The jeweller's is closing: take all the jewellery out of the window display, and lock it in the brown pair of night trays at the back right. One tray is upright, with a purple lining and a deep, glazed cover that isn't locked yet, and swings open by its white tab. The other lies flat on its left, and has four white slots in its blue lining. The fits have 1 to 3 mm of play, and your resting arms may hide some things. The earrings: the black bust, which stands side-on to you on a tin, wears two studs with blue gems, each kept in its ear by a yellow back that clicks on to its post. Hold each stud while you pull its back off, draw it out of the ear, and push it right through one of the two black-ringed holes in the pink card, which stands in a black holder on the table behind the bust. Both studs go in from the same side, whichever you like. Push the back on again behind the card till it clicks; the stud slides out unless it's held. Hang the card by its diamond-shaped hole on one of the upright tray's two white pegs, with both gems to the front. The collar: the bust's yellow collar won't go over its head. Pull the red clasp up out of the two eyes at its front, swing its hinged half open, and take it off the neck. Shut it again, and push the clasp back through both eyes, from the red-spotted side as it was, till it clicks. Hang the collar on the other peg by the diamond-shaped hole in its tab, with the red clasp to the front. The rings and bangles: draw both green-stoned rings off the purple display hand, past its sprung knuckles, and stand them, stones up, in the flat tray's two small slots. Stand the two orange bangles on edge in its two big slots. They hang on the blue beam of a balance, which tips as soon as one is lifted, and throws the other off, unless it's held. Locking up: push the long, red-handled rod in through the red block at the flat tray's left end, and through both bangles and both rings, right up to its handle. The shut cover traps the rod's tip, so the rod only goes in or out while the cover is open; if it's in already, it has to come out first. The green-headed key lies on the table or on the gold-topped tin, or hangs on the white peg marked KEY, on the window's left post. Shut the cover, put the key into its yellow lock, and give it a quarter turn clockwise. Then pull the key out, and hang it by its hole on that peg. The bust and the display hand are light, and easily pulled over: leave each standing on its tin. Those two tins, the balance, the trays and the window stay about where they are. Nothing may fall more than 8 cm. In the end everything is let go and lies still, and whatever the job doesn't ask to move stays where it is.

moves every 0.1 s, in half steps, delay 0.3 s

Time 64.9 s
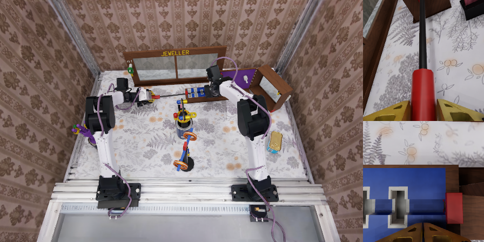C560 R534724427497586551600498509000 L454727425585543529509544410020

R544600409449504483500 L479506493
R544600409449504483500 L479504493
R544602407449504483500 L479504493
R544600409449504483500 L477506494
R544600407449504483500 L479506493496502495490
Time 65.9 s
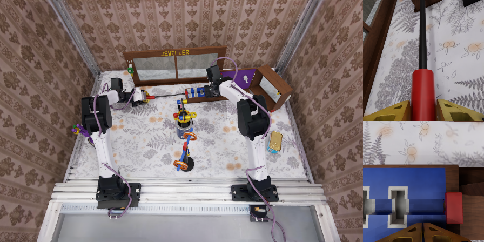C560 R534724427497586551600499509000 L447727425584545530509544411020

R544600409449504483500
R544600407449504483500
R544600409449504483500
R544600409449504483500 L503498496
R544602409449504483500 L506494495499502498490
R544600409449504483500 L512488492498504501490
R544600407449504483500 L517480489498506501490
R544600409449504483500 L521476488496508500490
R544600409449504483500 L524472486496508500490
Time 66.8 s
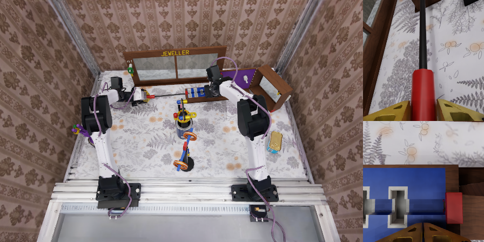C560 R534724427497586551600499509000 L447726425583546531507546411020

R544600409449504483500 L528470484495510498490
R544600409449504483500 L531466481496512497490
R544600409449504483500 L533462481496514497490
R544600409449504483500 L536460478497514495490
R544600409449504483500 L540458476496516493490
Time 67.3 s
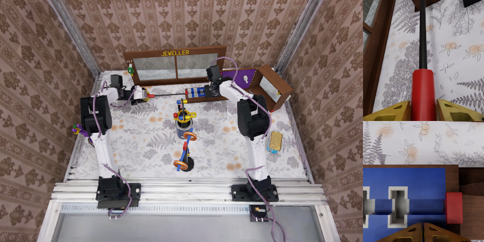C560 R534724427497586551600499509000 L447723424581550531506545411020

R544600409449504483500 L540456473496516491490
R544600409449504483500 L544452472495518489490
R544600409449504483500 L547450468494520487490
R544600409449504483500 L547452468496520487490
R544600409449504483500 L549454469497520484490
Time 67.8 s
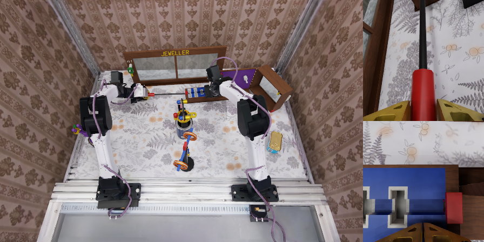C560 R534724427497586551600499509000 L447720424577556530503544410020

R544600409449504483500 L549462469497520481490
R544600409449504483500 L548464472497520479490
R544600409449504483500 L548466472498520479490
R544600409449504483500 L548466472498520479490
R544602409449504483500 L548468472498520479490
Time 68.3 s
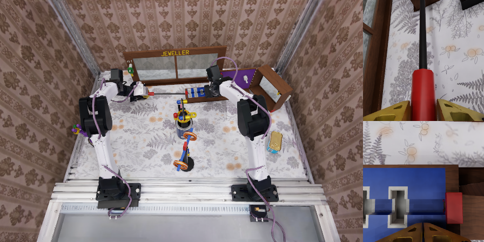C560 R534724427497586551600499509000 L447718424576559529502543410020

R544602409449504483500 L548468472498520479490
R544600409449504483500 L548468472498520479490
R544600409449504483500 L548468472498520479490
R544600409449504483500 L548468472498520479490
R544600409449504483500 L547468473497518477490
R544600409449504483500 L547470473496518478490
R544600409449504483500 L545472473496516478490
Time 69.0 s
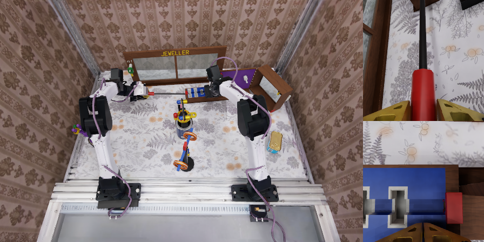C560 R534724427497586551600499509000 L448717424575559529501544410020

R544600409449504483500 L545472473496516478490
R544600409449504483500 L545474473497516475490
R544600409449504483500 L545474473497516475490
R544602409449504483500 L545474473497516475490
R544600409449504483500 L545474473497516475490
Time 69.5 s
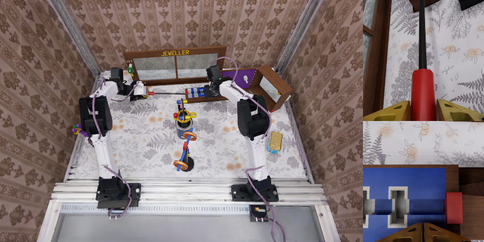C560 R534724427497586551600499509000 L448717424575559529500544410020

R544600409449504483500 L545474473497516475490
R544600409449504483500 L543474474497516475490
R544600409449504483500 L538474477497514477490
R544600409449504483500 L533474481498512479490
R544600409449504483500 L525474488499510480490
R544600409450504484500 L519474493503508483490
R544600409449504483500 L513476498504506485490
R544600409449504483500 L508476503506504486490
R544600409449504483500 L506476504507504488490
R544600409449504483500 L502476508508502489490
R544600409449504483500 L497476513509500491490
R544600409449504483500 L495476516512500492490
R544602409449504483500 L491476518512498492490
R544602409449504483500 L489476519513498494490
R544602407449504483500 L489478519510498493490
R544600409450504484500 L489476519510498493490
R544600409449504483500 L489478519510498493490
R544600407449504483500 L489476519510498493490
R544600409449504483500 L489476519510498493490
R544602409449504483500 L489476519510498493490
R544600409449504483500 L489476519510498493490
R544600409449504483500 L489478519510498493490
R544600409449504483500 L491478518510498493490
R544600409449504483500 L491478518510498493490
R544600409449504483500 L491478518510498493490
R544602407449504483500 L491478518510498493490
R544600409449504483500 L491478518510498493490
R544600409449504483500 L493478517510498493490
R544600409449504483500 L496478515510500493490
R544600409449504483500 L497480513508500494490
R544602409449504483500 L497482513509500496490
R544602407449504483500 L497482513509500496490
R544600407449504483500 L497482513509500496490
R544600409449504483500 L497482513509500496490
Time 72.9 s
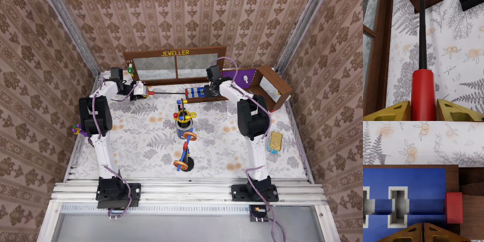C560 R534724427497586551600499509000 L448716424576559529499545411020

R544600409449504483500 L497482513508500494490
R544600409449504483500 L497482513506498495490
R544600409449504483500 L497484513506498495490
R544600409449504483500 L497484513507498496490
R544600409449504483500 L496486511507498496490
R544600409449504483500 L497488508504498498490
R544600409449504483500 L495492504
R544600409449504483500 L495498503499498498490
R544600409449504483500 L495502498497498499490
R544602409449504483500 L495506494496498500490
R544602409449504483500 L493510490494498501490
R544600409449504483500 L492512488492498502490
R544600409449504483500 L494512487492500502490
R544602409449504483500 L492512488492498502490
R544600409449504483500 L492512488492498502490
R544600409449504483500 L494514487492498502490
R544600409449504483500 L494514487492498502490
R544600409449504483500 L494514487492498502490
R544602409449504483500 L494514487492498502490
R544600409449504483500 L492514488492498502490
R544600409449504483500 L494512487492498502490
R544600409449504483500 L494512487492498502490
R544600409449504483500 L494512487492498502490
R544602407449504483500 L494514487492498502490
R544600409449504483500 L494514487492498502490
R544600409449504483500 L494512487492498502490
R544602409449504483500 L495512489492498502490
R544600409449504483500 L495512489492498502490
R544600409449504483500 L494514487492498502490
R544600409449504483500 L494514487492498502490
R544602409449504483500 L495512489492498502490
R544602409449504483500 L495514489492498502490
R544600407449504483500 L495514489492498502490
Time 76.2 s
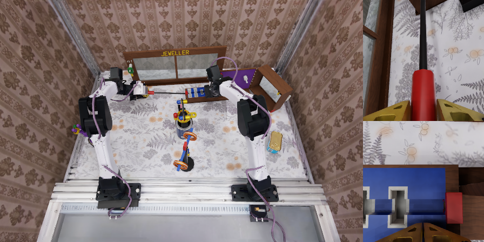C560 R534724427497586551600499509000 L448716424576558529499546411020

R544600409449504483500 L495512489492498502490
R544600409449504483500 L495512489492498502490
R544600409449504483500 L495512489492498502490
R544600409449504483500 L494514487492498502490
R544600409449504483500 L492512488492498502490
R544600409449504483500 L490512489492498502490
R544602409449504483500 L483512488492498502490
R544600409449504483500 L479510488493500504490
R544602409449504483500 L481510489493500504490
R544600409450504484500 L482508491495500503490
R544600409449504483500 L483508493495500504490
R544600409449504483500 L486508494495500504490
R544600409449504483500 L482506495495500504490
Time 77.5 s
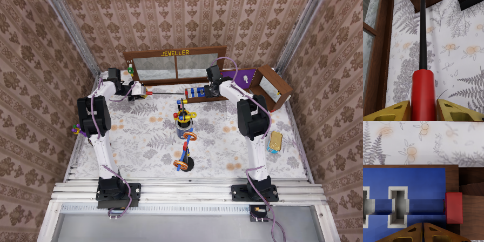C560 R534724427497586551600499509000 L445716424576558529500545410020

R544600409449504483500 L481506494495500504490
R544602407449504483500 L484506495495500504490
R544602409449504483500 L483510493495500504490
R544600409449504483500 L483510493494500505490
R544600409449504483500 L486512494494500505490
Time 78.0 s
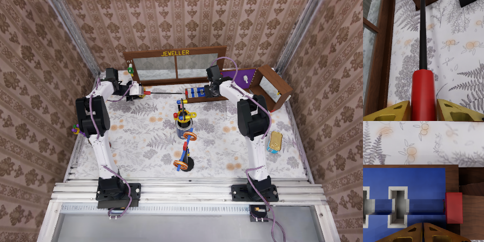C560 R534724427497586551600499509000 L443715423577557530501545411020

R544600407449504483500 L483514493493500508490
R544602407449504483500 L479520490491500509490
R544600409449504483500 L481524489490500512490
R544602409449504483500 L477526489490500512490
R544600409449504483500 L477530489489500510490
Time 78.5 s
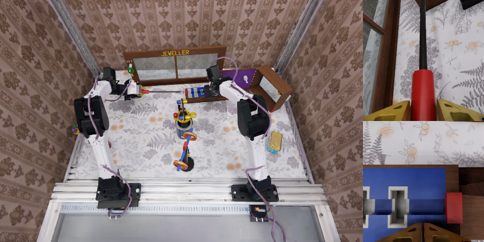C560 R534724427497586551600499509000 L441713424578555530502547412020

R544600409449504483500 L481532489489500510490
R544600409449504483500 L483534488487498511490
R544602409449504483500 L485538487487498511490
R544600409449504483500 L488538488487500509490
R544600409449504483500 L488538488487500509490
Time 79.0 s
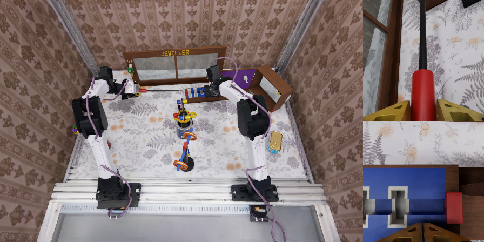C560 R534724427497586551600499509000 L438711424578554531501548412020

R544600409449504483500 L490538489487498509490
R544600409449504483500 L492540488487498509490
R544600409449504483500 L492542488485498510490
R544602409449504483500 L492542488486498512490
R544600409449504483500 L492542488486498512490
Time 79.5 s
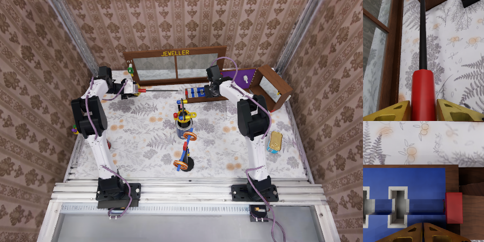C560 R534724427497586551600499509000 L437710424578554531501548413020

R544600409449504483500 L492542488486498512490
R544602407449504483500 L492542488486498512490
R544600409449504483500 L492542488486498512490
R544600409449504483500 L491540491487498511490
R544600409449504483500 L493538495489498510490
R544600409449504483500 L494534496493500508490
R544600409449504483500 L495532498492500506490
R544600409449504483500 L495530498494500505490
R544600409449504483500 L496530500494498505490
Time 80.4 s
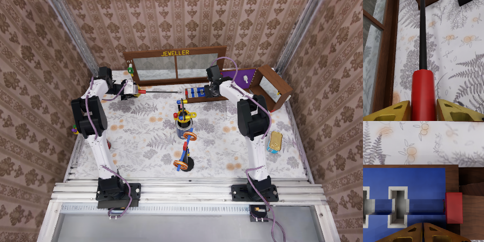C560 R534724427497586551600499509000 L437711423577556530501546411020

R544600407449504483500 L496530500494498505490
R544600409449504483500 L496532500494498505490
R544600409449504483500 L496532500494498505490
R544602407449504483500 L496530500494498505490
R544600409449504483500 L496530500494498505490
R544600409449504483500 L496530500494498505490
R544602409449504483500 L496532500494498505490
R544600409449504483500 L496532500494498505490
R544602407449504483500 L496530500494500505490
R544600409449504483500 L496528502495500504490
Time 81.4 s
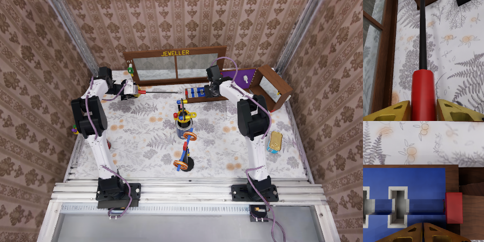C560 R534724427497586551600499509000 L437712422577557529500546411020

R544600409449504483500 L498528501495500503490
R544600409449504483500 L498528501495500503490
R544600409449504483500 L498528501495500503490
R544602409449504483500 L498528501495500503490
R544602409449504483500 L498528501495500503490
R544600409449504483500 L498528501495500503490
R544600409449504483500 L498526501495500503490
R544600407449504483500 L498518501
R544600409449504483500 L498506501
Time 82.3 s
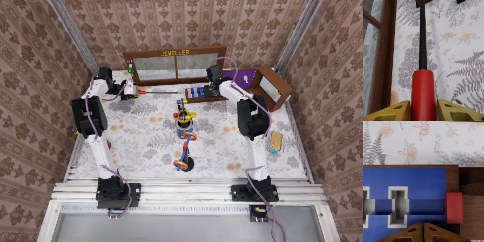C560 R534724427497586551600499509000 L437713422577558529500545411020

R544600409449504483500
R544602409449504483500
R544600409449504483500
R544600409449504483500
R542596413452504484500 L496492500
R539590416454504484500 L490486498
R531578427461502488500 L483482497496496502490
